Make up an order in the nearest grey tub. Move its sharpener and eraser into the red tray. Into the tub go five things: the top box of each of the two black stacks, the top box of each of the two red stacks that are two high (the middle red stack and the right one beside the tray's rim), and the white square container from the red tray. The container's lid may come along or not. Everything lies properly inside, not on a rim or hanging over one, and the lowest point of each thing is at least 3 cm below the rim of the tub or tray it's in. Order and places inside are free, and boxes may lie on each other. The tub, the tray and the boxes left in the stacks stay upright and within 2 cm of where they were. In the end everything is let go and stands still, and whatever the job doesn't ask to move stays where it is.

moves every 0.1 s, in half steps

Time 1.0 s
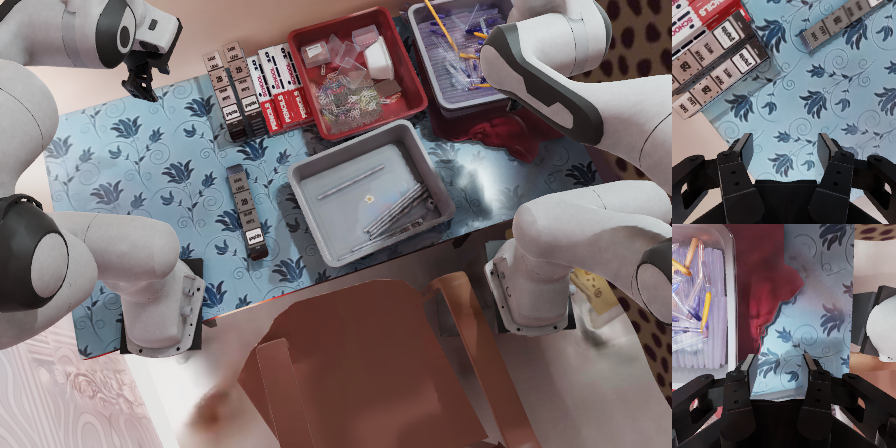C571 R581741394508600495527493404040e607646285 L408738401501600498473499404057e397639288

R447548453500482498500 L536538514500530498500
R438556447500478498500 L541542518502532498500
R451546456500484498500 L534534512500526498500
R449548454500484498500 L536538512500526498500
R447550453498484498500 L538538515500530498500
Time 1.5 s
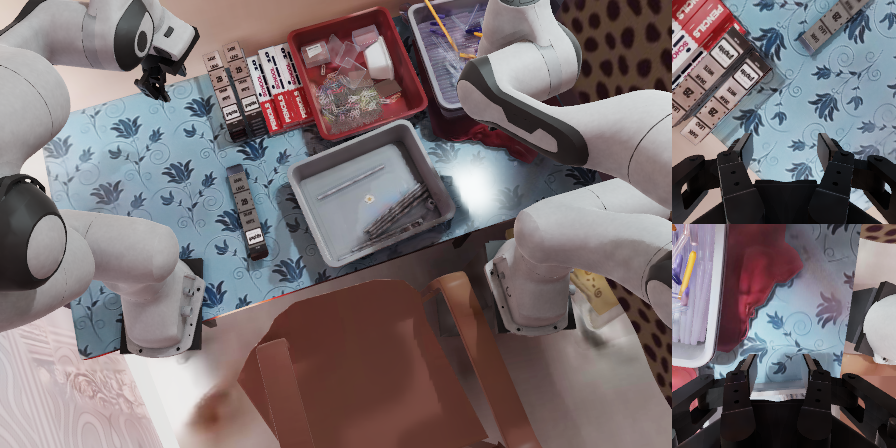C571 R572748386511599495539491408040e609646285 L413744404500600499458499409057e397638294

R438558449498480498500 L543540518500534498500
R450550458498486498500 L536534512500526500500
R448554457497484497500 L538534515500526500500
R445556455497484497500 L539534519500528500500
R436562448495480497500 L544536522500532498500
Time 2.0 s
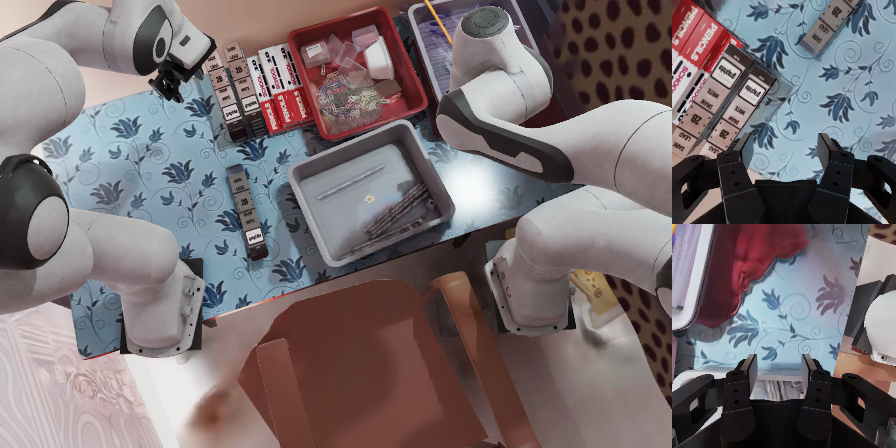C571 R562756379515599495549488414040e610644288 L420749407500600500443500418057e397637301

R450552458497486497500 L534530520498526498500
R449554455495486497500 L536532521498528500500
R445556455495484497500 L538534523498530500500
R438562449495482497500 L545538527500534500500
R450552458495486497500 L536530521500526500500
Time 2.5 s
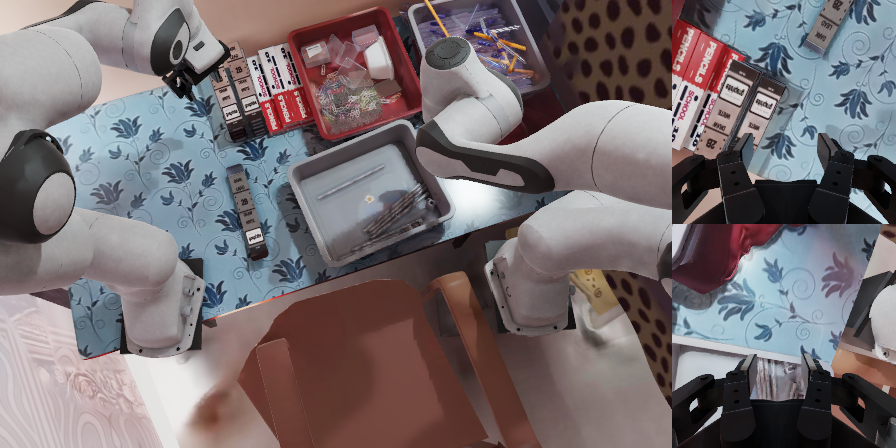C571 R553764371518598495559485421040e607641295 L426754410500600500430500429057e399636308

R449556455495484497500 L538534521500526500500
R447560453493482496500 L540534523500530500500
R440566449493480496500 L543538526500534500500
R450580448493484496500 L551546530500540500500
R466586453492490498500 L556550531500542500500
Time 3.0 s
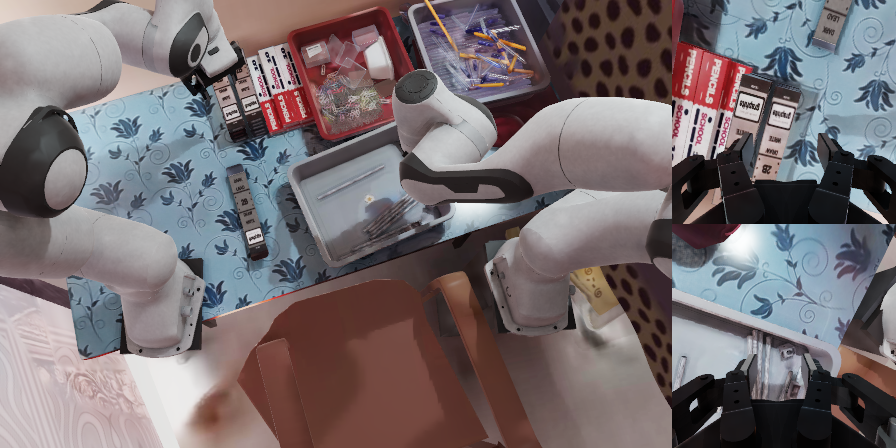C571 R546774364522597495568481429040e602639304 L433760413500600500418500443057e401636317

R480576463494496499500 L547544529500536500500
R496566472 L543544526500536500500
R506556481 L537542525500534500500
R513548487 L534540524500532502500
R516540491 L528536521500528502500
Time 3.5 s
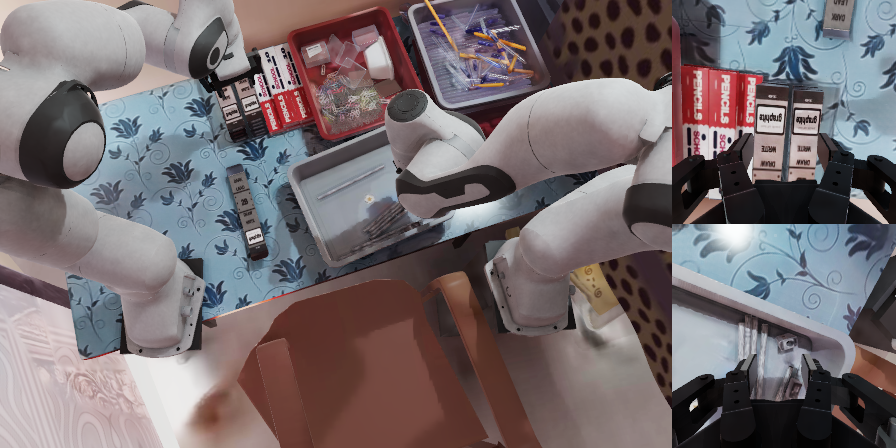C571 R544783360522597492569479431040e595637314 L440766417501600500409501459057e404637326

R513530495 L523532517500520502500
R511520498 L515528514500512500500
R508514502 L512526511500508500500
R508510502 L508526508502506500500
R508510502 L510524509
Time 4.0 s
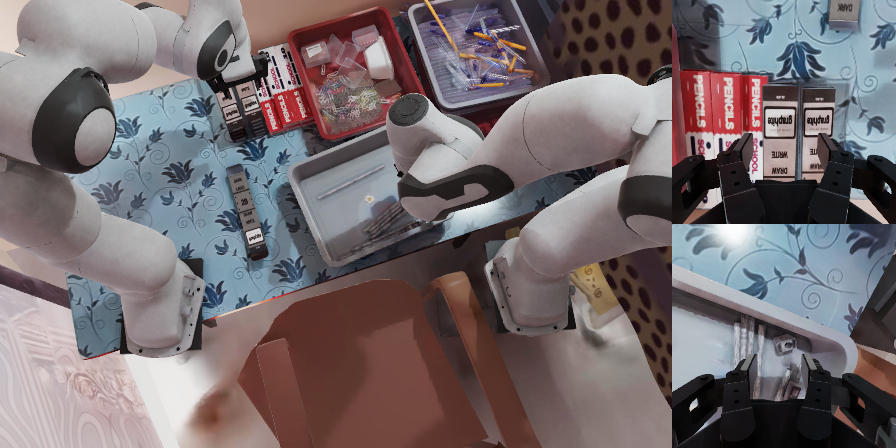C571 R545785359522597492569479431040e594637316 L443771419501600500406501465057e407638331

R508510502 L511526507
R506508501 L509520506
R504506499 L507514506
R502504500 L505510505
L503506505
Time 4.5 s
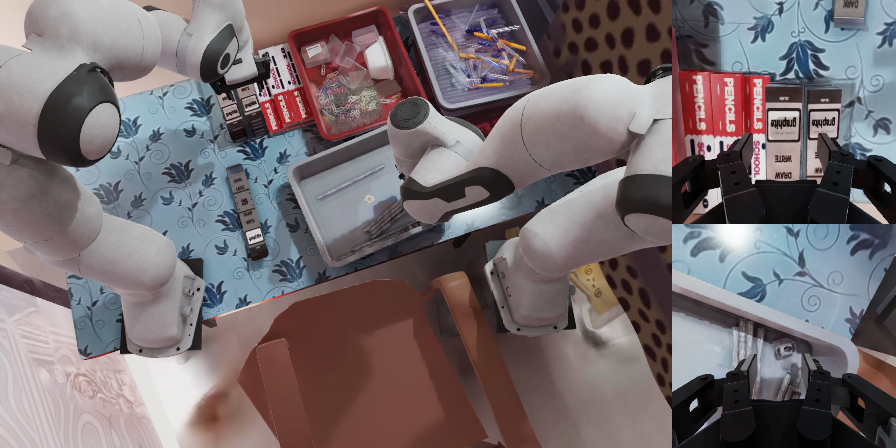C571 R546787359522597493569479430040e593637316 L444773419501600500406501466057e407639333

L503506503
L502506502
L502504500
hold
hold
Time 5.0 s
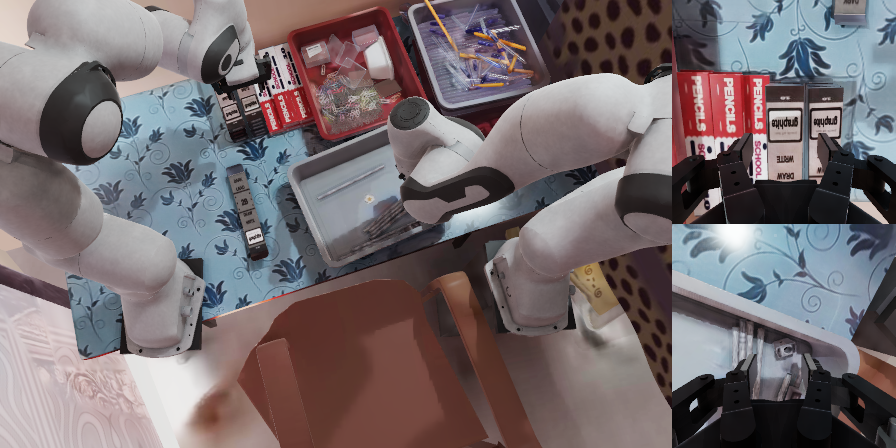C571 R546787359522597493569479430040e593637316 L444774419500600500406500467057e408639334

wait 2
R505510497 L500514502
R512520492 L500528502
R512520492 L500540502
R510516492 L498546500
R507518495 L498542500
R507520497 L498534500
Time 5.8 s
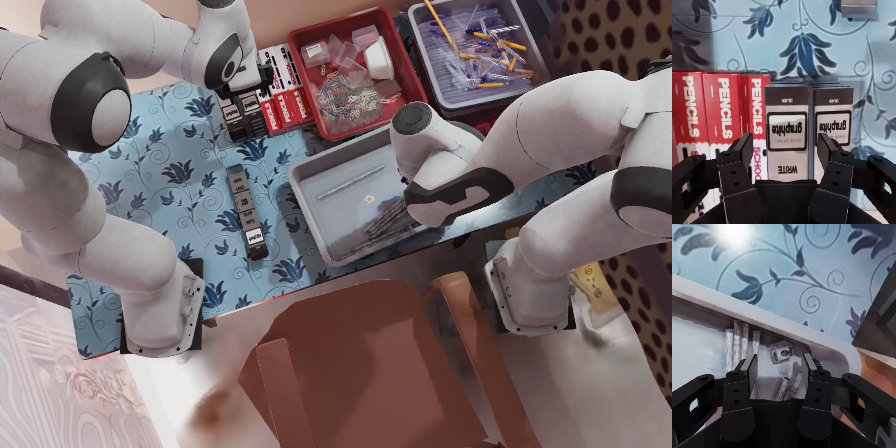C571 R547789359522597493569480430040e592637318 L445780420500600500405500468057e409641339

R507520497 L498522500
R507522495 L496518499
R505520497 L496516499
R505518497 L496514499
R505518497 L496510499
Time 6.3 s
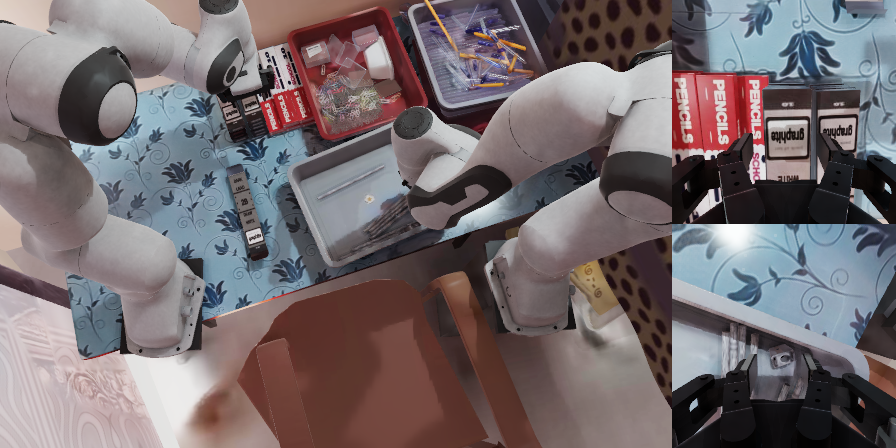C571 R548793358522597494569480430040e590637322 L445784420500600500405501468057e410642342

R505520497 L496506499
R505516497 L496502499
R505512497 L496500501
R503508497 L496500499
R502504498 L496500499
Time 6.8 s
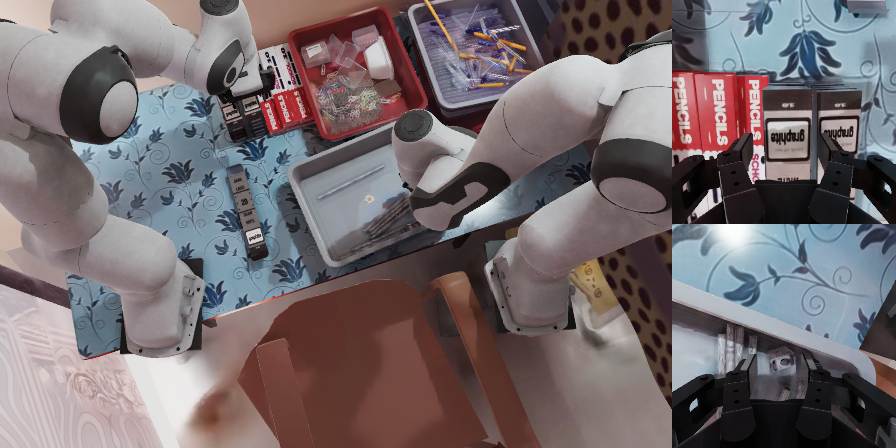C571 R548795358522597493569479431040e588638325 L445784420500600500405500468057e410642342

L496500499
L496500499500498502460
L496500499500500502460
L496500499500500500460
L498500500498500500460
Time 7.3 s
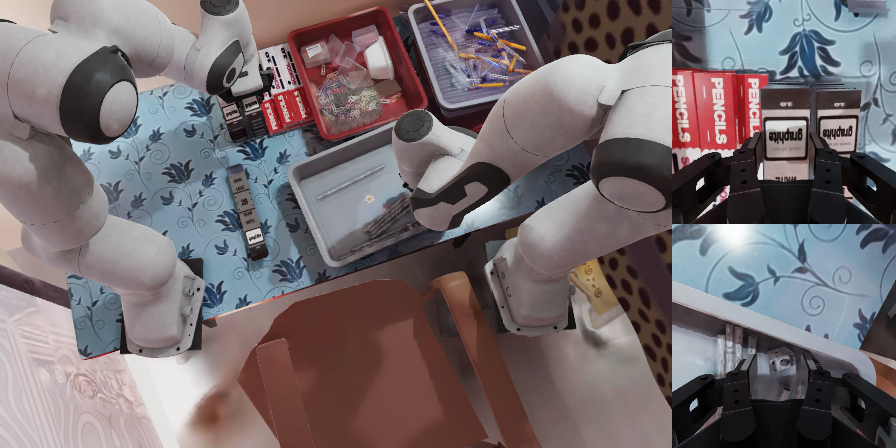C571 R549795358522597493569479430040e588638325 L444784420500600500406500467038e410642342

L498500498498500500461
L498500498498500500461
L498500498498500500461
hold
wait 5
R500500500498500500460
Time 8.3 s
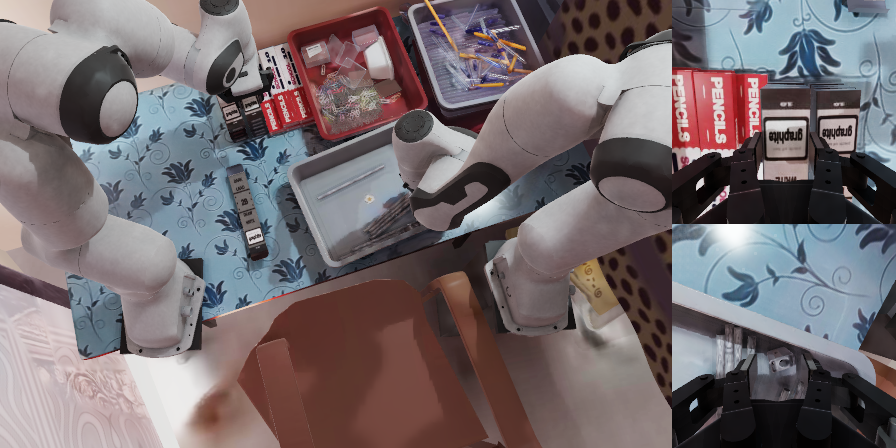C571 R549795358522597493569479430039e588638325 L444784420500600500406500467038e410642342

R500500500498500500460
R500500500498500500463
R500500500498500500472
R500500500498500500477
R500500500498500500477
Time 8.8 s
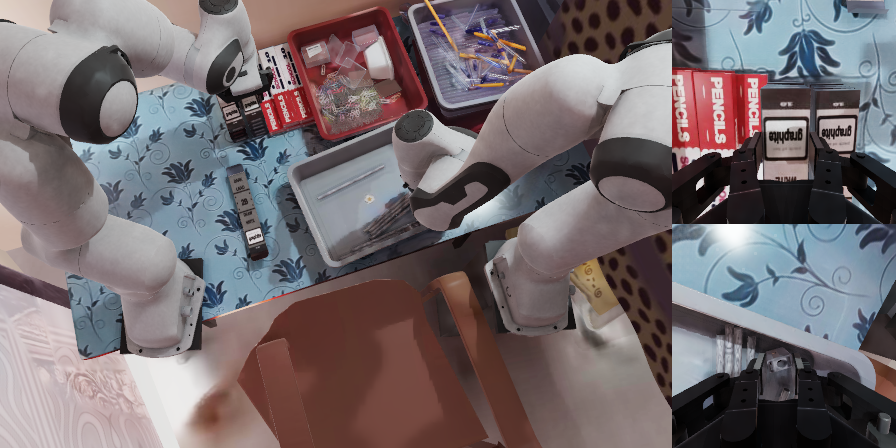C571 R549795358522597493569479430023e588638325 L444784420500600500406500467038e410642342

R500500500498500500477
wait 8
R493482503 L504484491
R485464505 L506466483
R473436510 L514450466502510500490
R464412514 L521438453504518499490
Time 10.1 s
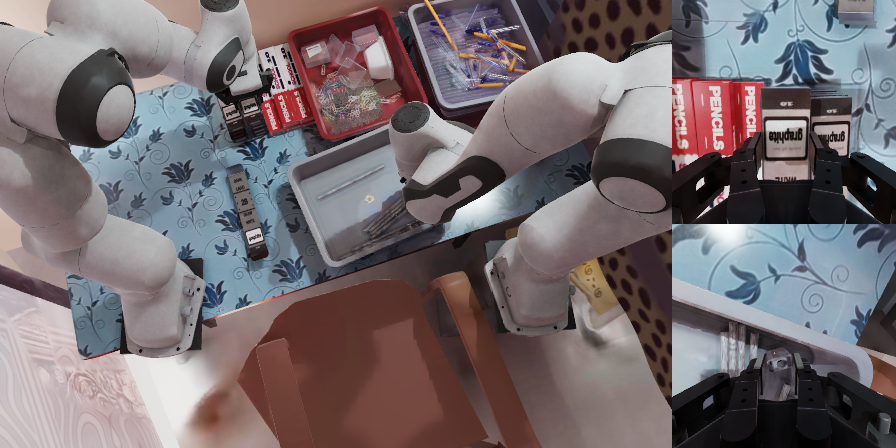C571 R547792359523597489568476430023e589638324 L444782417499600497405498469038e410641340

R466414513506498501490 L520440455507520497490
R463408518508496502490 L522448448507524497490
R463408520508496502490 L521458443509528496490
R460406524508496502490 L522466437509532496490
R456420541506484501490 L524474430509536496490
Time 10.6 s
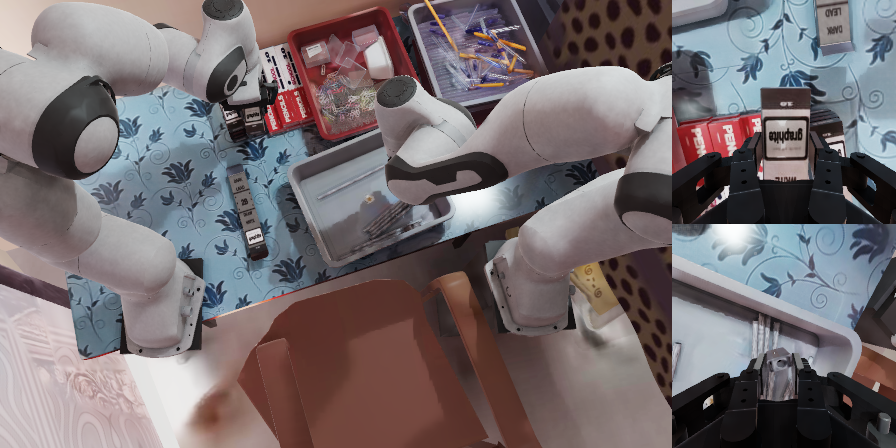C571 R540778364523597490569477431018e594637316 L448777407499600497401499485038e408638330

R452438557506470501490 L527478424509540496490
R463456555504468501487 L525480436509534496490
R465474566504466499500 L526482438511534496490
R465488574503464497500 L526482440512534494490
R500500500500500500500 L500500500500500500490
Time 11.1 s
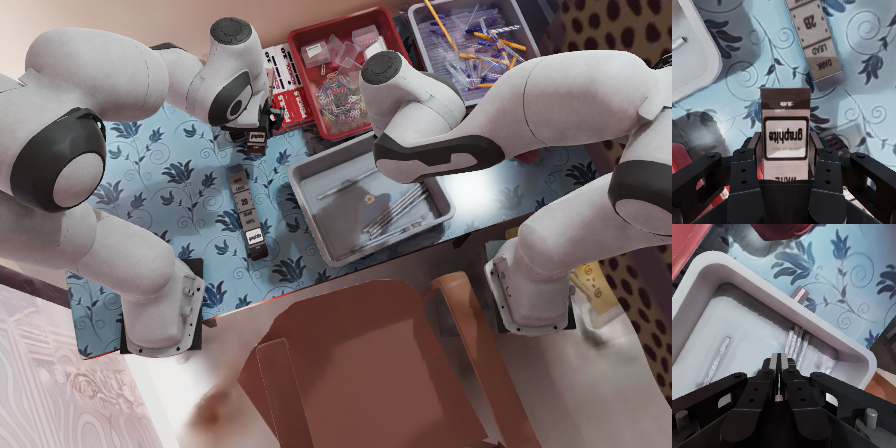C571 R533772375522597496580479444001e593637318 L452776394499600496400499506038e406637322

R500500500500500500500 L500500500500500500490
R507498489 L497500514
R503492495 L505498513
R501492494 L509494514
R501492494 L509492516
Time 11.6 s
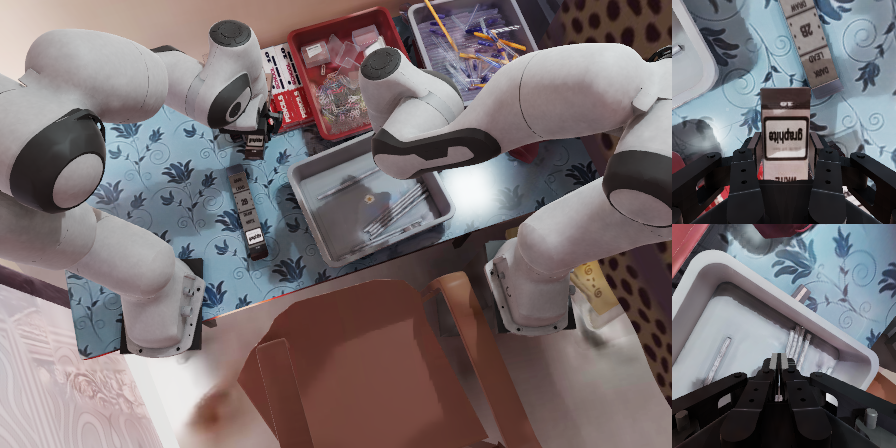C571 R533773375522597494580478444001e592637320 L450777393498600494400498505038e406637321

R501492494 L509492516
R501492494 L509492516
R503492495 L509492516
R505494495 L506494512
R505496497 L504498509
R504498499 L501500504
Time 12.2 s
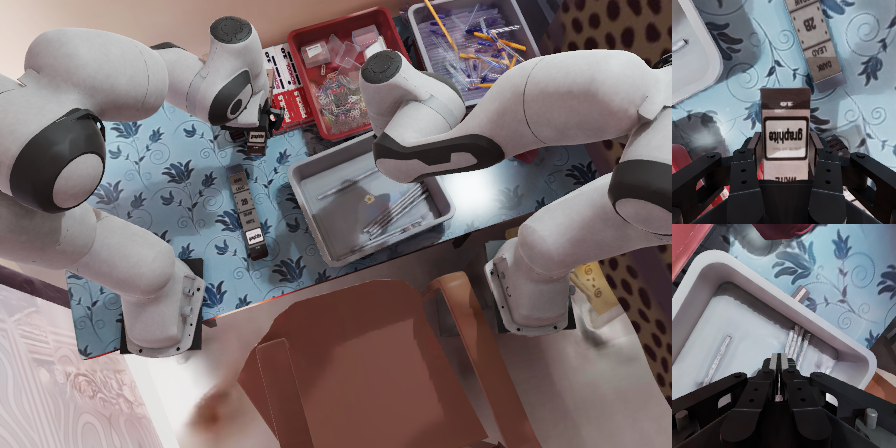C571 R533771374522597496581480445001e593637318 L452776394499600495400499505038e406637321

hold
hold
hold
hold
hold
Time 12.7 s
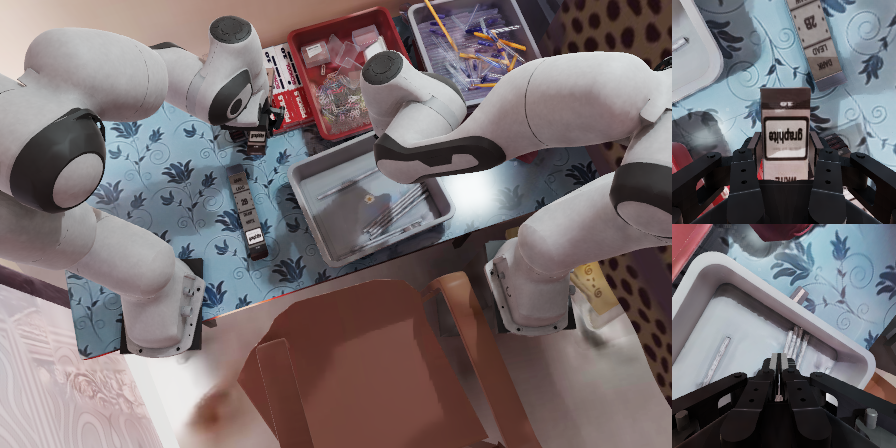C571 R534771374522597497580480444001e593637317 L452776395499600496400499505038e406637322

hold
hold
hold
hold
hold
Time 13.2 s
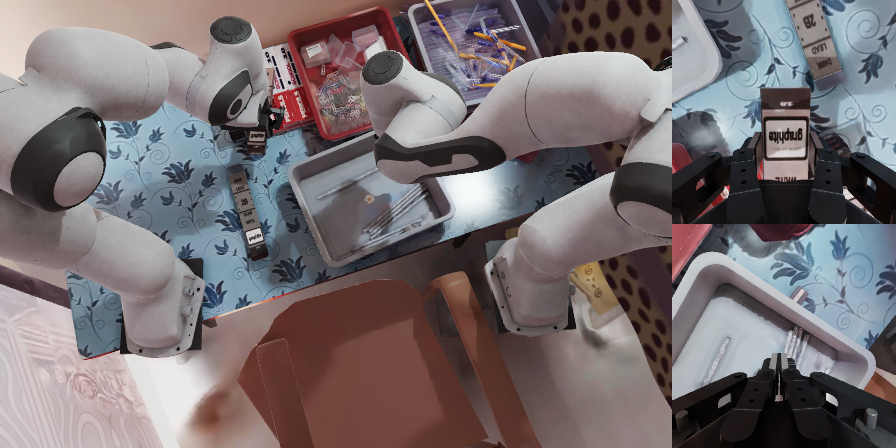C571 R534771374522597497580480444001e594637317 L452776395499600496400499506038e407637322

R511504507499510504540 L506498481502508498490
R524506514499522506540 L514496466505518497490
R538508521500534510538 L522492441509532496490
R549510528498544516529 L526486424512544494490
R555508531501548521520 L528482412512550494490
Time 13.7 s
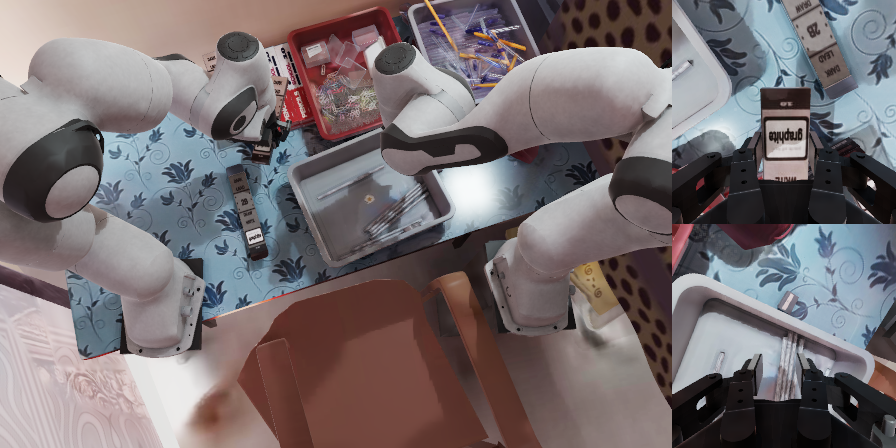C571 R539773376520598492571480432036e594637318 L456777388500600499402500520038e406636319

R556506533503550521511 L528480406510552494490
R558504534505552522500 L531480409507552495490
R556504533505552522500 L534484413505552495490
R555506531505552522500 L538486423503552495490
R553508530505552522500 L543488430503552495490
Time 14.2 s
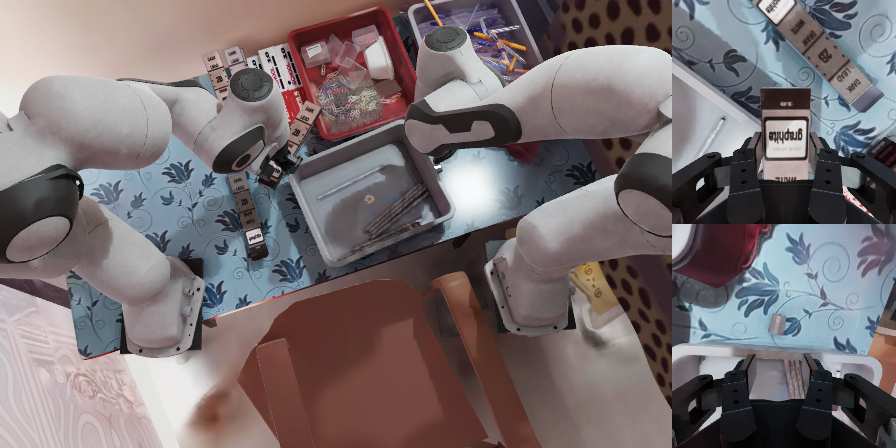C571 R548774381508599487550485415042e597637315 L463776374501600503412499547038e403636310

R548520525506544518500 L549490437501552494490
R543534520507538516500 L556492443501552496490
R531558507508524512500 L561494450501552496490
R519578496506516508500 L567494458501552496490
R511568496503508505500 L553494473499538496490
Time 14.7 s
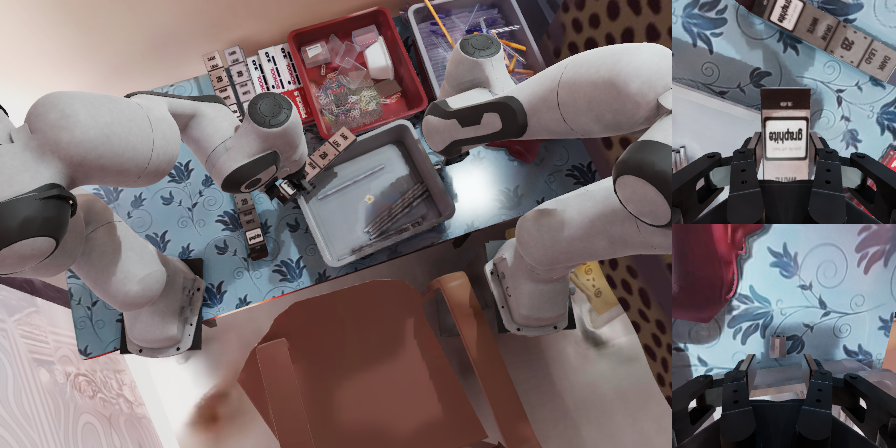C571 R556782383499599489533490406042e598637318 L474775363503600504433499574038e403636309

R503568495501504504500 L562498481498538498490
R497566495501502504500 L571500485498542498490
R494548501503502505500 L585502487498548500490
R494534501 L597504489498552500490
R493518505503500505500 L598512494498552500490
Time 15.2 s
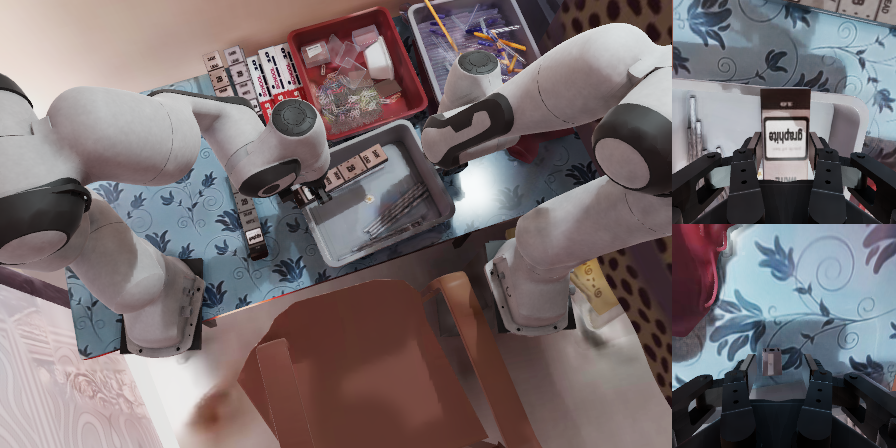C571 R557790381499599488531489406042e594637327 L484775360505600504451499587038e406636312

R492510506503500505500 L597520499498552500490
R490504508505500505500 L582542502498544502490
R490504508505500505500 L569560503498536502490
R493504505 L547578502498524502490
R498504502 L531584501496516501490
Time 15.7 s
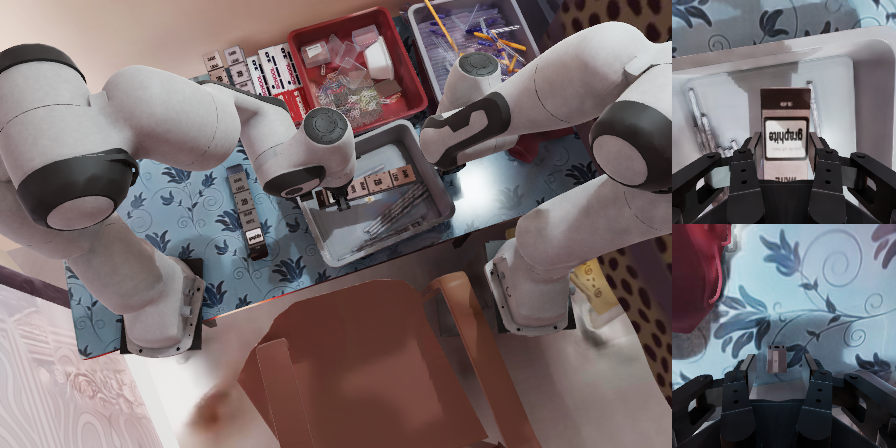C571 R556791382497599490531491405042e593637329 L497782359506600504475498597038e419639323

R502504500 L520578501496508501490
L513566505
L510552509
L510540509
L511530507
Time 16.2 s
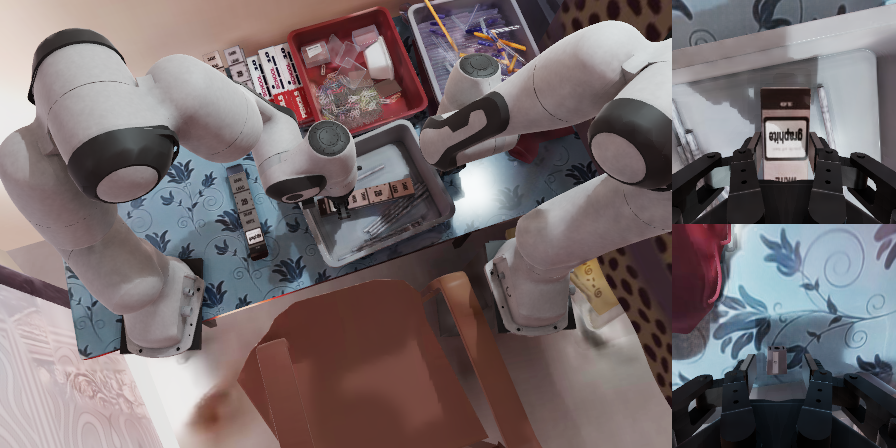C571 R556791382497599490531491405042e593637329 L498794359506600502478499598038e428644331

L511522507
L511518507
L511516507
L509518506
L509520506
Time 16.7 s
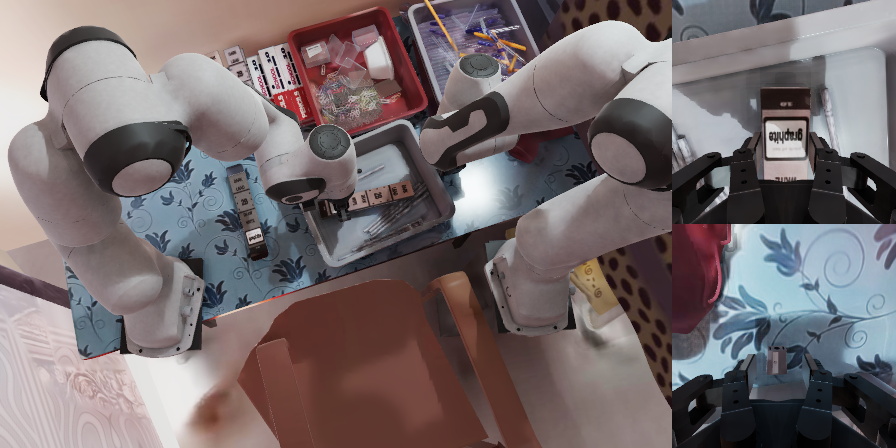C571 R556791382497599490531491405042e593637329 L498797359506600502478499598038e430645334

L509516506
L509512506
L511506507
L511502507
L511500507
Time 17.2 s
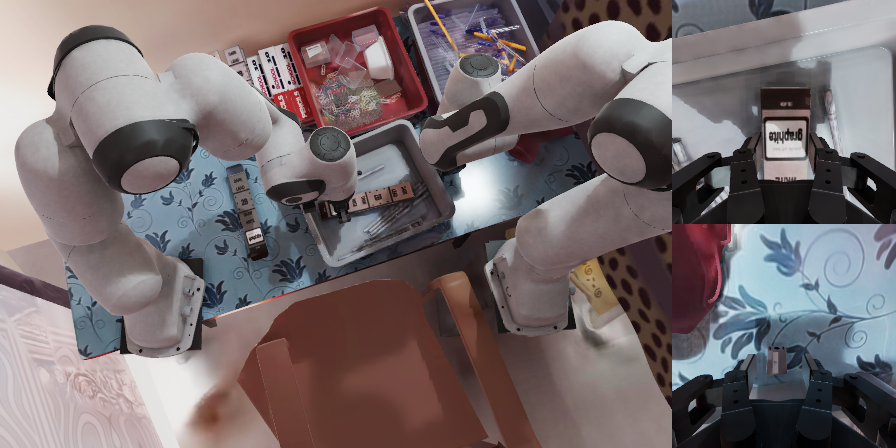C571 R556791382497599490531491405042e593637329 L498799359506600502478499598038e432646335

L509500506
L507500506
L503500505
hold
hold
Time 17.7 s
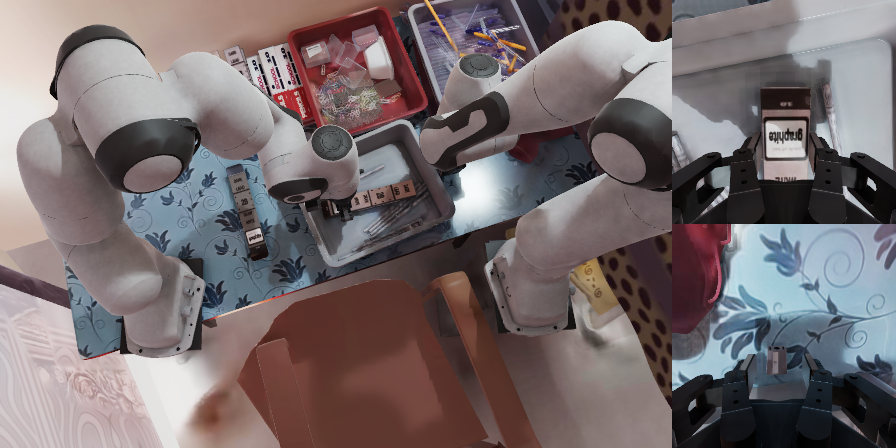C571 R556791382497599490531491405042e593637329 L499799360506600502477499597038e432647335

hold
hold
R496502501502502502500 L498500500500500500514
R492506500505504505500 L498500500500500500513
R492506500505504505500 L498500500500500500513
R493506496 L498500500500500500507
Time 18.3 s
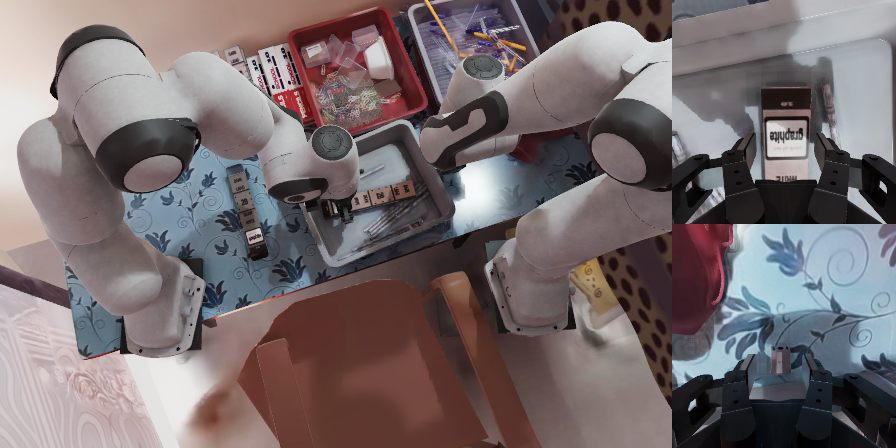C571 R556791383495600492529494405042e593637329 L499799360506600502477499597052e432647335

R491514494
R491522494
R491526494 L496478499
R490532491 L494458499
R490532491 L492428498
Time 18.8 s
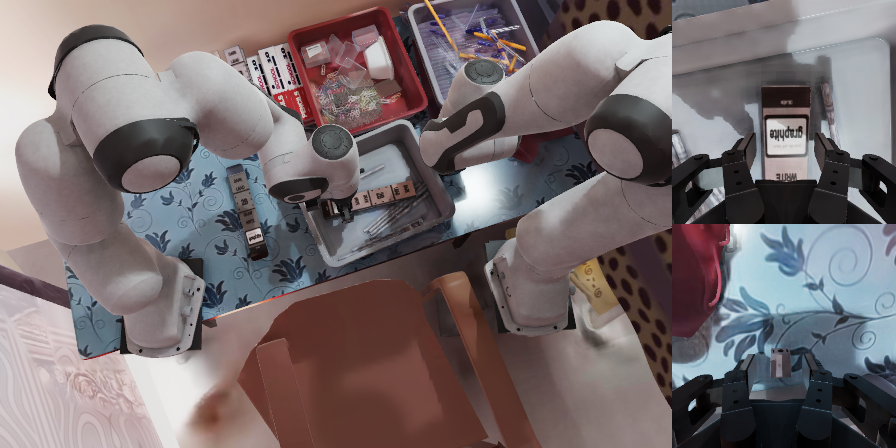C571 R556793382494600493529495404042e592638331 L500797360506600502477499597052e431646334

R489530493 L488404497
R489528493 L484392496
R489522495 L469390501500500500500
R486516497 L454396504500496500500
R486512497 L438420511500482500500
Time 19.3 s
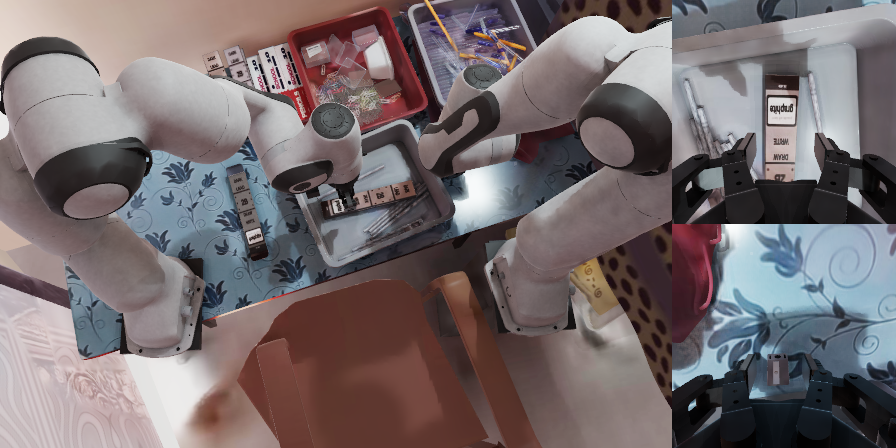C571 R556796382494600493529495404042e590638335 L500782361506600502474500597052e421640325

R486510499 L431440515500468500500
R486510499 L424462520500458500500
R487508501 L419476523500450500500
R491506502 L418484527500448500500
R495502503 L418486528498446500500
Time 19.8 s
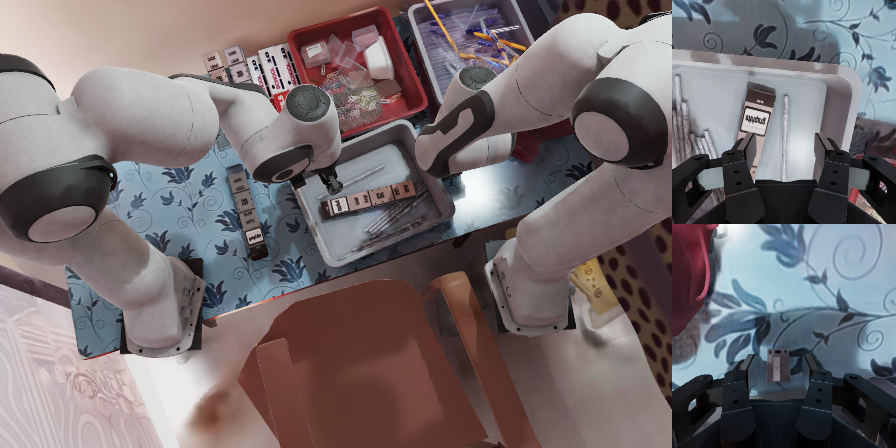C571 R554797381494600492529494405042e589639337 L488775368505600505449499586052e412637317

R500500502498500500460 L418484528498444500500
R502498500500500500460 L420484529498444498500
R504498499500500498461 L420482529500444498500
R505498495498500498470 L420482527500444498500
R506500493498500498480 L420484527500444498500
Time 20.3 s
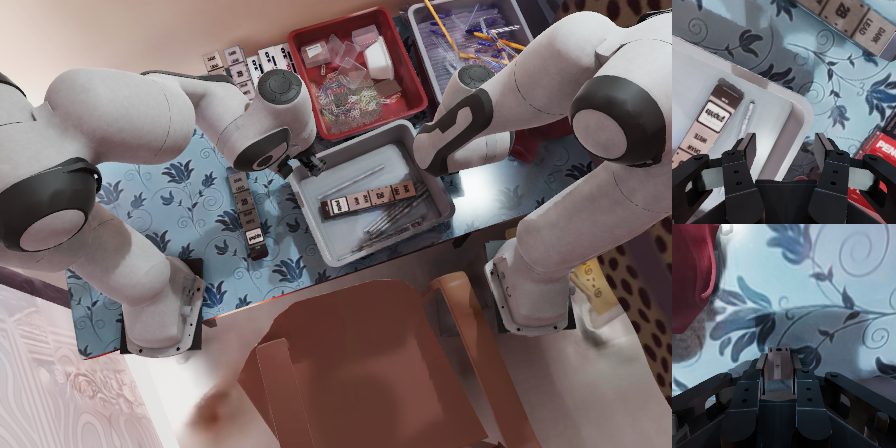C571 R554797382494600493529495405020e589639338 L476774376504600506423499563052e407636314

R508500494498500498480 L420484527500446498500
R508500494498500498480 L422484527500446498500
R506500493 L422484527498446498500
R506500493 L422484527498444498500
R506500493 L424484528500444498500
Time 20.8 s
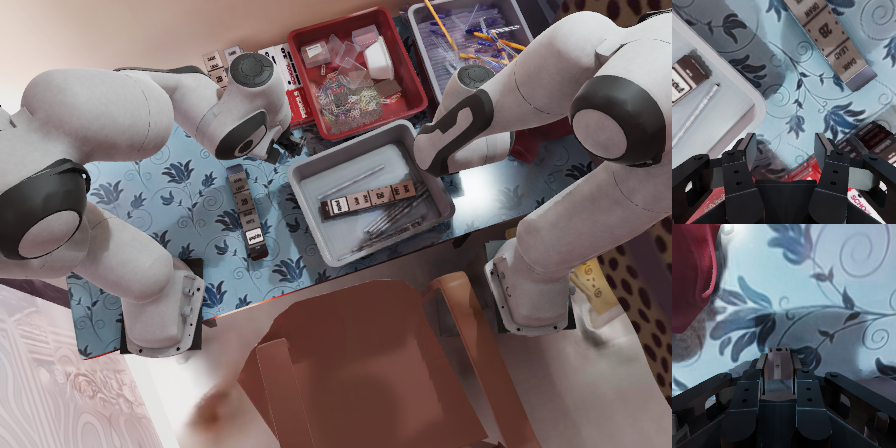C571 R554797382494600493530495405020e589639338 L463772384502600507406499534052e404636311

R506500493 L424484526500444498500
R506500493 L424486526500446498500
R506500493 L424486526500446500500
R506500493 L424486528500446500500
R506500493 L424486528500446500500
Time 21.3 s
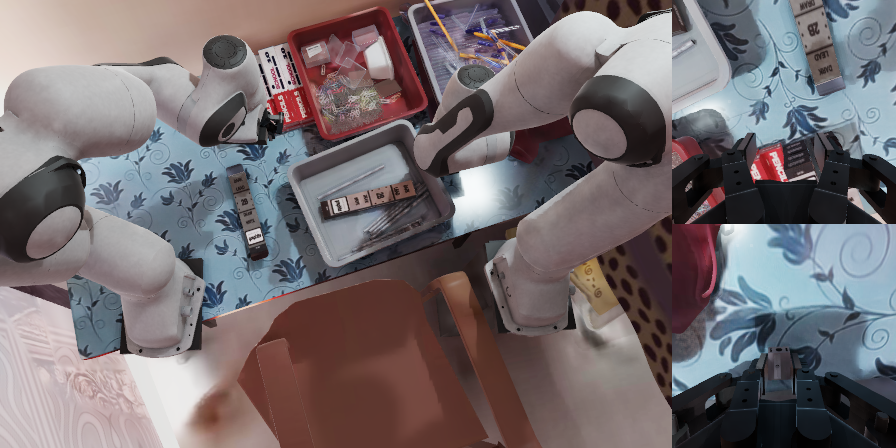C571 R554797382494600493530495405020e589639338 L451771391500600507400500499052e403636308

R506500493 L428486527500448500500
R506500493 L445488518500462500500
R506500493 L452492514500466500500
R506500493 L460494512502468502500
R506500493 L463496510502470502500
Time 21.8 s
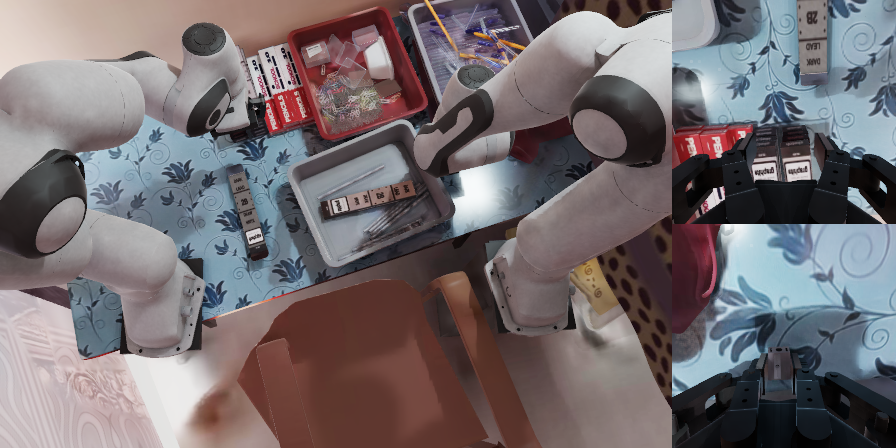C571 R554797382494600493530495405020e589639338 L442770396499600507403501474052e403636308

R506500493 L470496507500476502500
R506500493 L479502503500486502500
R506500493 L485508503500492502500
R506500493 L489514502
R506500493 L491518502500496500500
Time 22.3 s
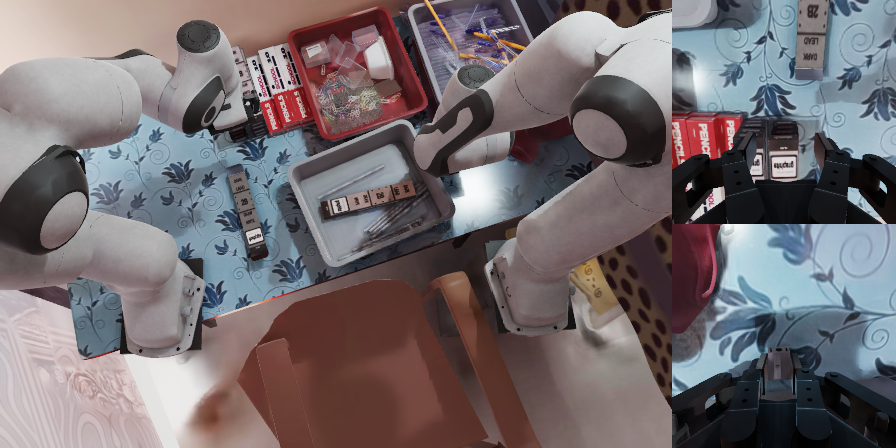C571 R554797382494600493530495405020e589639338 L439770397497600507406500466052e403636309

R506500493 L493522503
R506500493 L497520505
R506500493 L497516505
R506500493 L499512504
R506500493 L499508504
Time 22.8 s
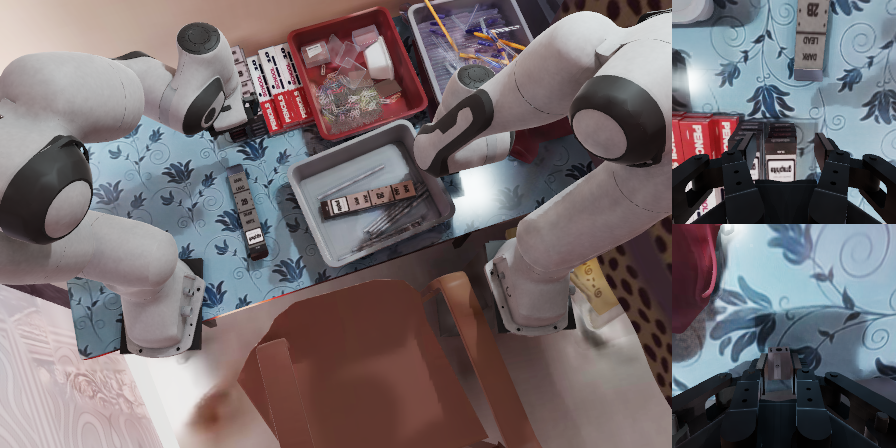C571 R554797382494600493530495405020e589639338 L438773397497600506406500465052e404636311

R506500493 L499504504
R506500493 L499504504
R506500493 L499504504
R506500493 L500504502
R506500493 L498504500
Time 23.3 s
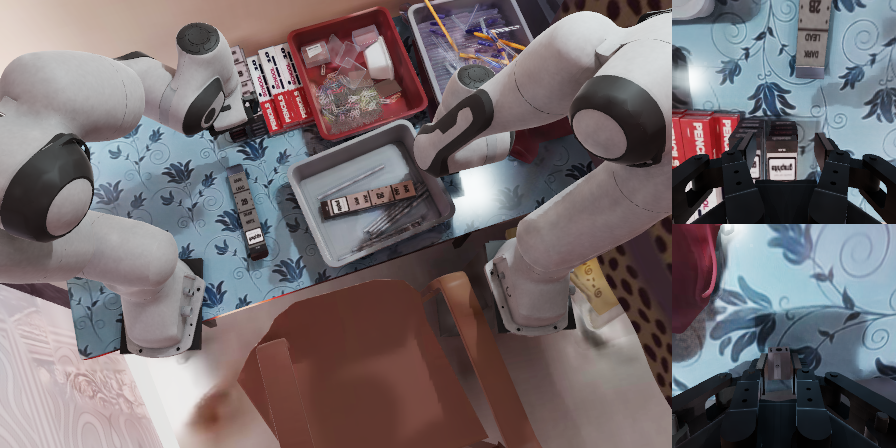C571 R554797382494600493530495405020e589639338 L438773398498600507406500465052e404636312

R506500493
R506500493
R506500493
R506500493
R506500493
R506500493
R506500493
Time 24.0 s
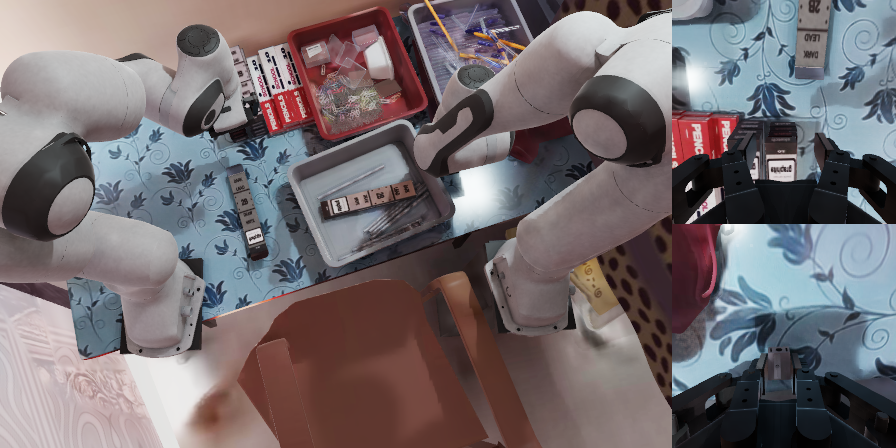C571 R554797382494600493530495405020e589639337 L438774398498600507406500465052e404636312

R507480497 L500514500500500500460
R506462499 L502528500500500500460
R507432504 L502546500500500500460
R506404510 L504558499498500502461
R505410513 L504550499498500502470
